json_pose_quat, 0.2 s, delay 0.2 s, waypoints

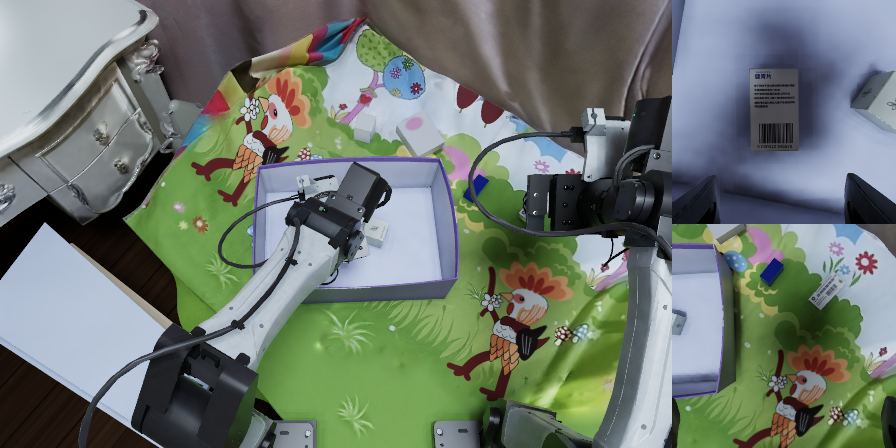R 269 -239 329, 49 0 -87, -2 -100 -1, 98. L 301 69 128, 36 8 -93, 24 -97 1, 62. Camera -33 51 928, 42 0 -91, -1 -100 -1
{"right": {"position": [0.269, -0.239, 0.329], "rotation": [0.004, -0.968, 0.012, -0.252], "gripper": 0.098}, "left": {"position": [0.301, 0.069, 0.128], "rotation": [0.018, -0.975, -0.119, -0.185], "gripper": 0.062}}

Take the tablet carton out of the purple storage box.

{"left": {"position": [0.321, 0.079, 0.053], "rotation": [0.022, -0.981, -0.096, -0.165], "gripper": 0.063}}
